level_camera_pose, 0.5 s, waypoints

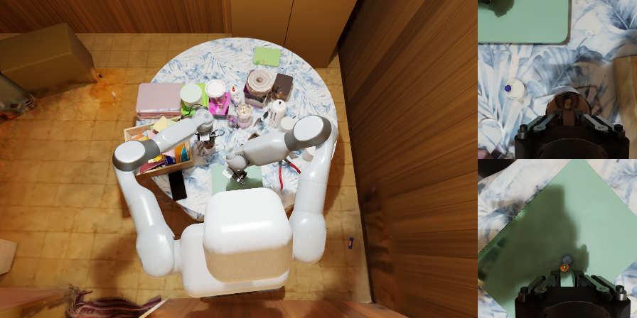R -20 1284 336, 0 100 1, -78 0 63, 19. L -177 1262 508, -1 100 -1, -99 -1 -11, 16. Camera 1360, -1 95 32, 100 1 0
R495821334500600501422500563019 L456815377499600499401499489016

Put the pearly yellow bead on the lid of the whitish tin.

R495823333500600500422501563007 L445802364500600499401500489018
